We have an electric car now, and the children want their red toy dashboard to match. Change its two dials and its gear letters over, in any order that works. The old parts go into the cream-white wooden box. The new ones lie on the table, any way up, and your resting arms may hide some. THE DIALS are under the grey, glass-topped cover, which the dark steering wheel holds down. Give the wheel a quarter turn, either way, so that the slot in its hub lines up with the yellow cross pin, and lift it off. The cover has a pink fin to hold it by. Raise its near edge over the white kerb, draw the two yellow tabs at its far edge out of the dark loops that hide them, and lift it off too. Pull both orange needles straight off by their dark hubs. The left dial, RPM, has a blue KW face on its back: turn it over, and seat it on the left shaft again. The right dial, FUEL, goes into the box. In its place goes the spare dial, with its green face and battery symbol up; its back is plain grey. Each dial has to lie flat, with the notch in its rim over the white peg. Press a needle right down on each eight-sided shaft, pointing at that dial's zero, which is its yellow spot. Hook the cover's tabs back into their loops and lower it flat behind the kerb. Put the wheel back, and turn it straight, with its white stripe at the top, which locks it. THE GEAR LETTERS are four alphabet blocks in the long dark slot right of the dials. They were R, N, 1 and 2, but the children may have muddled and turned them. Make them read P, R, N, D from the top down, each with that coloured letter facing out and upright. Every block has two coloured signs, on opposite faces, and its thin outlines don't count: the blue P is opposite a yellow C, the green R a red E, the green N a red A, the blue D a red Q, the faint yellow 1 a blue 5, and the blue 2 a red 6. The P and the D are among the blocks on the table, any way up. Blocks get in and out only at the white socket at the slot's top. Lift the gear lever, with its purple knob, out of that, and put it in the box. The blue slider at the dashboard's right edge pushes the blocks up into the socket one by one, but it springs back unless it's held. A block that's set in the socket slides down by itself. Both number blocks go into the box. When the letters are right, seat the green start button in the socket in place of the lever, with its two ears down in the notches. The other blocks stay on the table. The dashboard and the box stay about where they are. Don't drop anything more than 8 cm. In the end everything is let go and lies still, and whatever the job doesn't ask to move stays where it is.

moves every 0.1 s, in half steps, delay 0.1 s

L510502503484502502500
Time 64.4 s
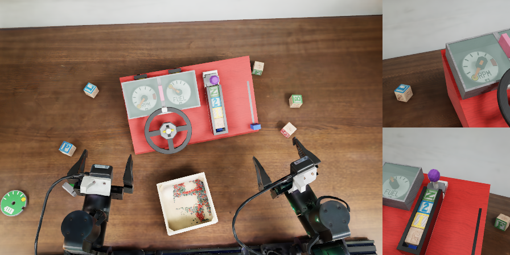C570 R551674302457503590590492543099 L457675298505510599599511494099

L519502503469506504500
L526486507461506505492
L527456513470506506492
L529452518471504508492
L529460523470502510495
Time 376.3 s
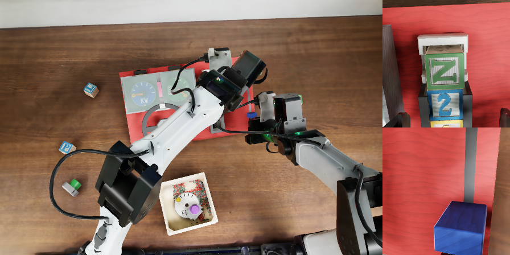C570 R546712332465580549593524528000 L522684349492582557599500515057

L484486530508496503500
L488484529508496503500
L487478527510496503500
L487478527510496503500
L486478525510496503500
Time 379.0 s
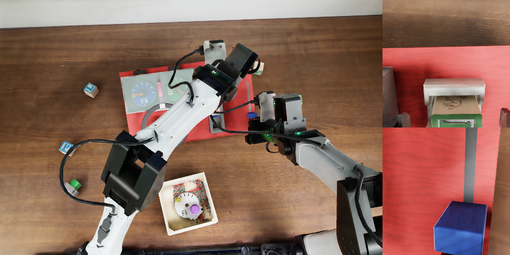C570 R546712332465580549593524528000 L519689359488579560598502518057

L503506501
L503504501
L504504500
L504504500
L504506498
L502506499
L501506497
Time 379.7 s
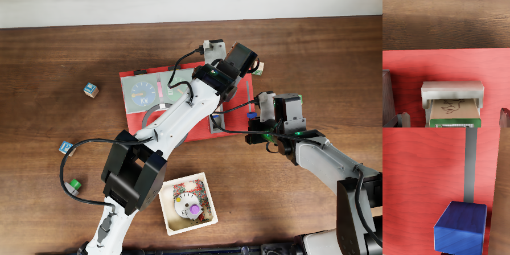C570 R546712332465580549593524528000 L519689359489579560599501517057

L498506496
L498504496
L498504496
L498504496
L499504498498500501460
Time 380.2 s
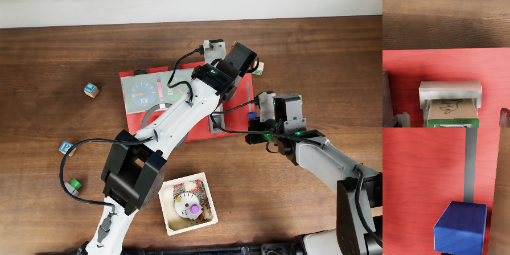C570 R546712332465580549593524528000 L519689359490579560599500517057

L497504499498500501460
L499504498498500501464
L499504498498500501472
L499504498498500501472
L499504498498500501472
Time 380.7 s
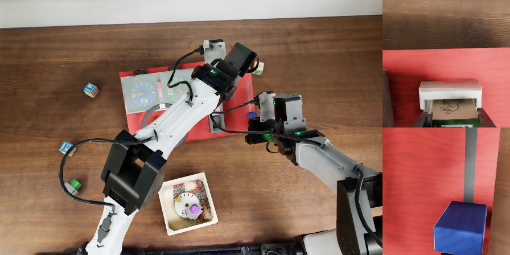C570 R546712332465580549593524528000 L519689359490579560599500517028

L499504498
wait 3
L500496496
L500490494
L501480493
L503472490
L506462493
L506454493
L506444489
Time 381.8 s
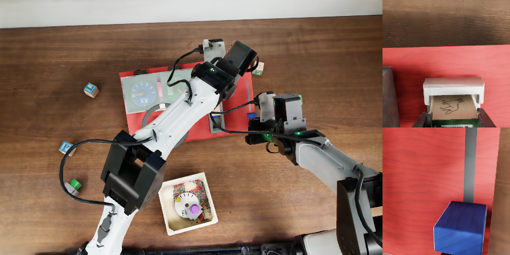C570 R546713332465580549593524528000 L519688358490581558599501516028

L507434484506500500490
L506440489510500498490
L509448494511500495490
L510452492509500496490
L510452492509500496490
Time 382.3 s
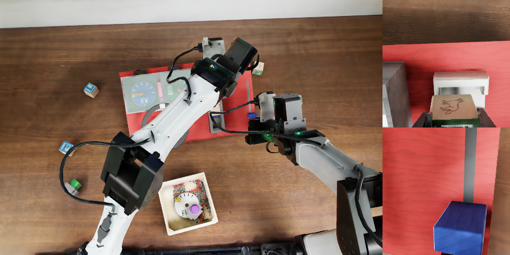C570 R546713332465580549593524528000 L518686357488582556599503517028

L510452494511500495490
L511450495510500494490
L510454494509500494490
L509458496509500494490
L509468501509500494490
L504480505506500498490
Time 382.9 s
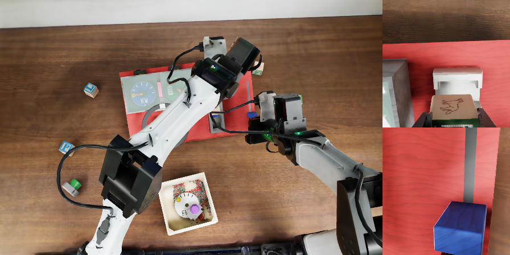C570 R546712332465579549593524528000 L519682356489581558599502516028

L499488507
L497494508
L496498506
L495502504
L495500504
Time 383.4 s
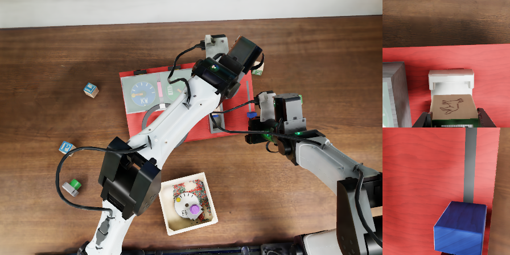C570 R546712332465579549593524528000 L519680356490580559599501516028

L495502504
L497502503
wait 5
L500504500
L500504500
L500504500
hold
L487486479497496497490
L471468460494492496490
L461456447491488495490
L448462441490484491490
L436484439487480488490
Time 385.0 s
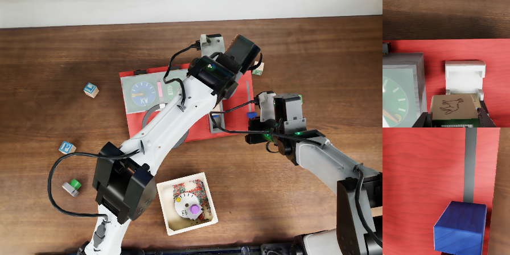C570 R546712332465580549593524528000 L516674351488581558598501519028

L424508436480476489490
L443520454484482492490
R499496509502500504500 L446524453483480490490
R496490517504498505500 L442530444480480489490
R495486526506498509500 L430532434478476488490
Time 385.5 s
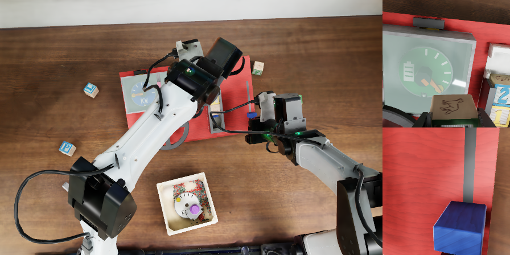C570 R546712332465580549593524528000 L504672343485585551595498530028

R493486525507498506500 L447524450483482490490
R491484530508498510500 L451526449483480490490
R488482535508496510500 L449538439480480489490
R488480539509496511500 L436546427478476488490
R487486531506496510500 L452534446483480490490
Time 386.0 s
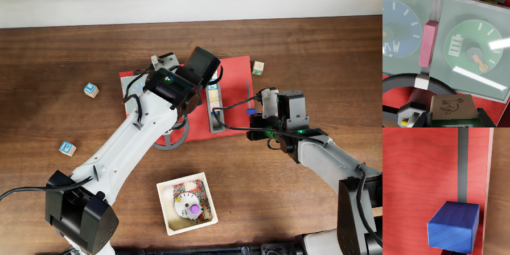C570 R546710335463577552593525528000 L493675334484589542591497542028

R488496522504496509500 L458536444483480490490
R489502515500496506500 L454546435480478489490
R488502513500496506500 L443556424478474488490
R490504513 L460540443483480490490
R489504511 L464542443483480490490
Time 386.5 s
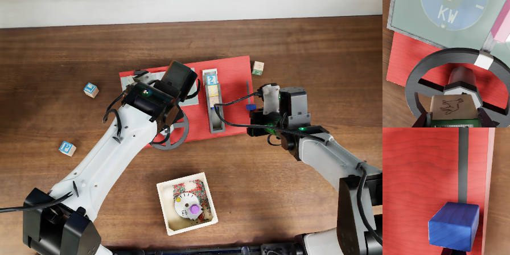C570 R546708338461575554592527529000 L483679324483593533584496554028

R492504507 L462550433481480490490
R493502505 L451560423478474489490
R497500503 L468546442485480489490
L473548444485480489490
L470556437485478489490
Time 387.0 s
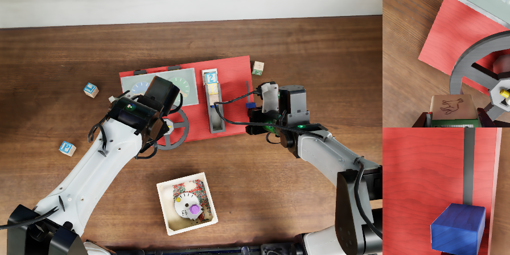C570 R545709339459574553591529530000 L475685315483595525577497564028

L460568423480474489490
L474552441485480491490
L478554442485480491490
L477562438485480489490
L471570428481478490490
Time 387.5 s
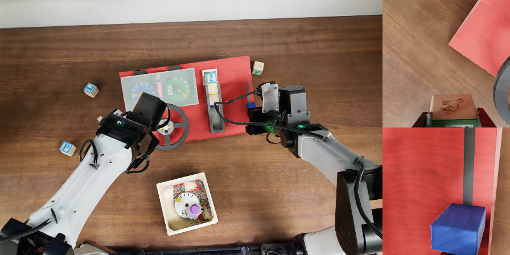C570 R545708339459574553591529530000 L469693306484597518569498572028

L475572434483480490490
L484570444485482491490
L488564449486484493490
L492548458487488495490
L495542467489492494490
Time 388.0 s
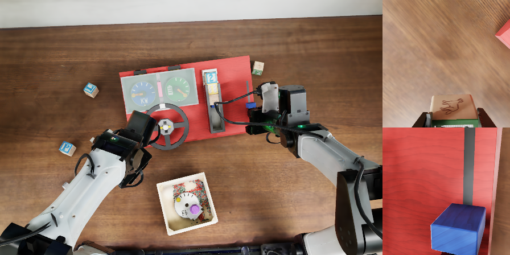C570 R545708339459574553591529530000 L465704298485598512562500578028

L498542473491494495490
L497546471490494496490
L495546467488494496490
L496544469486494497490
L495544467484496498490
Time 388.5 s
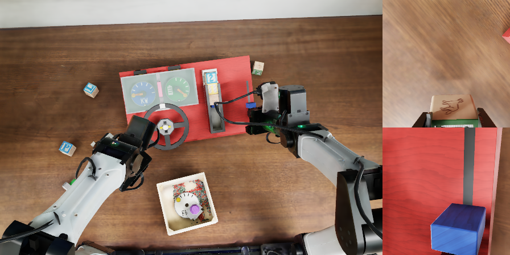C570 R545708339459574553591529530000 L465707298487598513561497579028

L496542469484496498490
L495544467484496498490
L493544468486496497490
L493540468486496497490
L495534465484496498490
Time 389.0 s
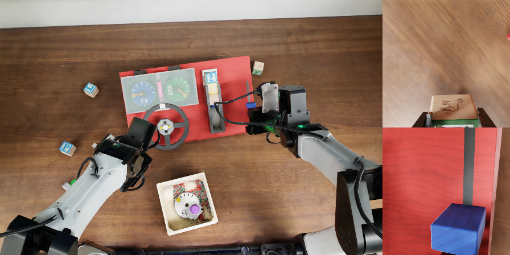C570 R545708339459574553591529530000 L465710298487598514561497579028

L495532467484496498490
L495530467484496498490
L495530467485496500490
L496530469487496499490
L496524474488496498490
L498514486493498499490
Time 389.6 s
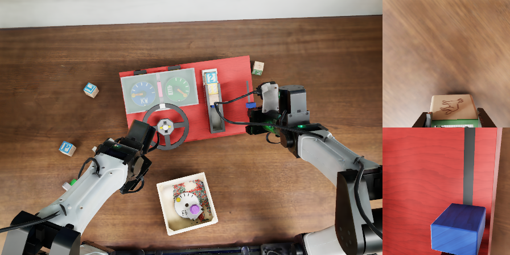C570 R545708339459574553591529530000 L464713295487599509560501580028

L500506494
L500502496
hold
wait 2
L500500500500500500526
L500500500500500500526
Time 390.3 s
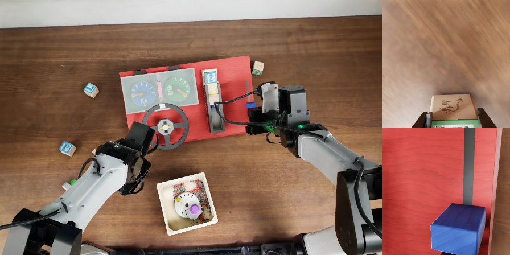C570 R545708339459574553591529530000 L464714294487599507559502580030

L500500500500500500521
hold
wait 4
L503482497
L505462496
L516430513504504500500
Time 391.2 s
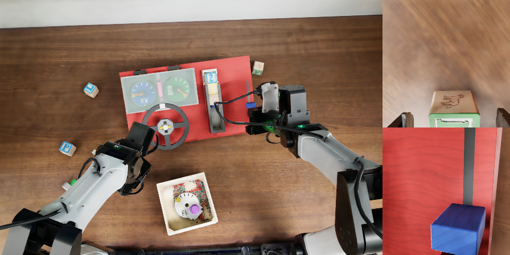C570 R545708339459574553591529530000 L463714292486599504559505581053

L532398541516508498500
L552384580527520498500
L562386600531530502500
L558406600528532506500
L551430587522532511500
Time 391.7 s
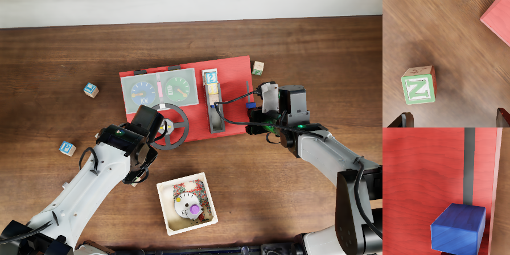C570 R545708339459574553591529530000 L471697301488599512565499576053

L544444577518530512500
L532456558515524511500
L537456558515524511500
L543454564518526512500
L554450575521530513500
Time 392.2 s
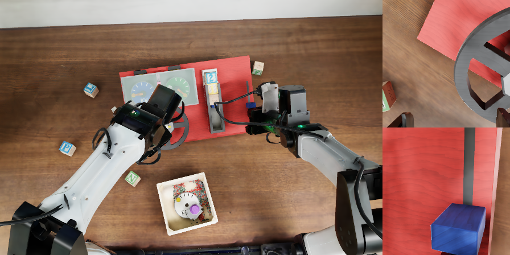C570 R545708339459574553591529530000 L478690312486597521575497566053

L539458558517524510500
L541460559517524510500
L551458566520526511500
L565456575522530512500
L549462558519524510500
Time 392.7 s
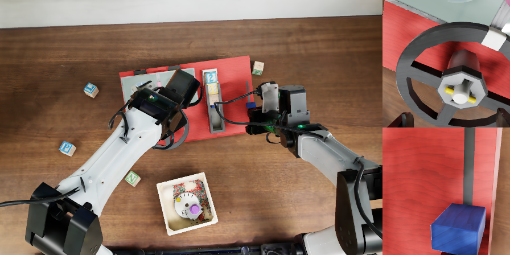C570 R545708339459574553591529530000 L487685323486594530584496554053

L550464559520522511500
L557462565522524511500
L571462573524528512500
L552468554520522511500
L554468554520522511505
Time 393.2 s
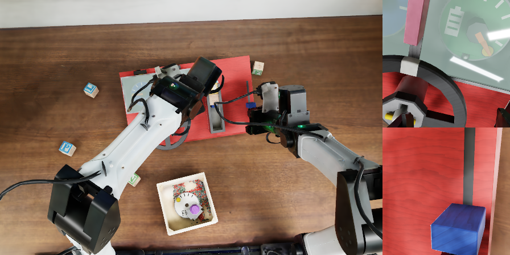C570 R545708339459574553591529530000 L498682334487591540591495541053

L563468559522522512505
L577468568524526512500
L559474549520520511500
L551478546518520512500
L549476547520518511500
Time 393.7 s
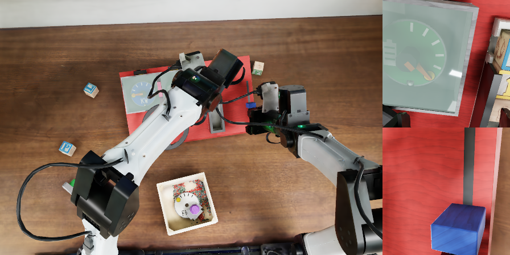C570 R545708339459574553591529530000 L508681342488587548596497529057

L554478547519518510500
L550482538517516510500
L535480529514512507500
L528482525513508505500
L522484528512506504500
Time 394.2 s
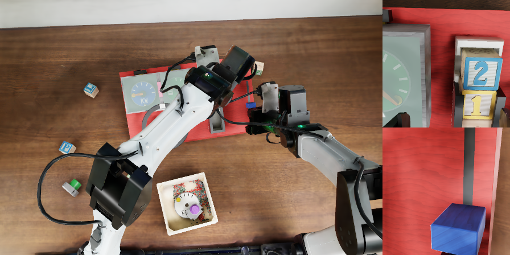C570 R545708339459574553591529530000 L515682348489584554598499522057

L522488528512506504500
L521492526510506504500
L519490527510506504500
L519488527512506504500
L519488527512506504500
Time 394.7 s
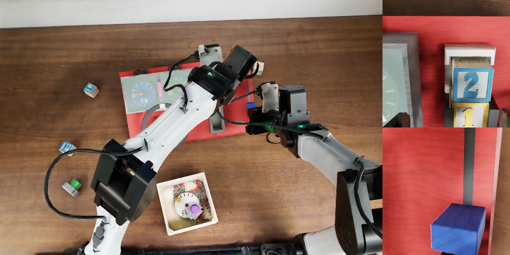C570 R545708339459574553591529530000 L517684351489583555598500519057

L515486522510504503500
L512486519508504503500
L511480517510502503500
L513478516510502503500
L512476514509502501500
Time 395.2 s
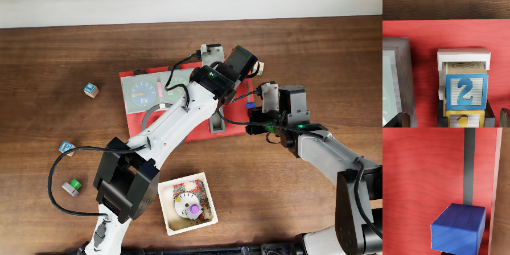C570 R545708339459574553591529530000 L518686352490582556598500518057

L510478515509502501500
L508484510507502501500
L507492506
L505496502
L506498500
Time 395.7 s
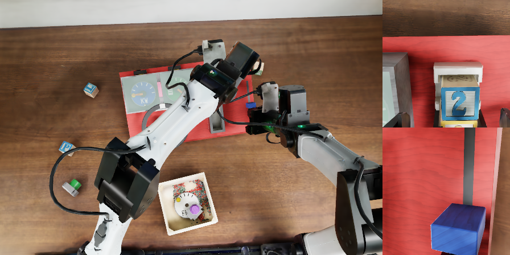C570 R545708339459574553591529530000 L518683354489580559598500518057

L506498500
L504500498
hold
hold
hold
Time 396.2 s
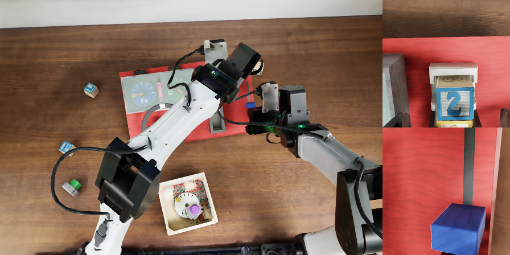C570 R545708339459574553591529530000 L519683354490580560599500517057

hold
L501508502
L504516505
L503526512
L499530513
L496526510
L494520511
L492518512
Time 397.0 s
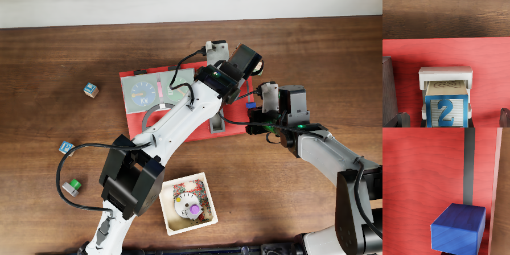C570 R545708339459574553591529530000 L521686356490579560599500517057

L492522512
L492520512
L490520513
L488520513
L487514512
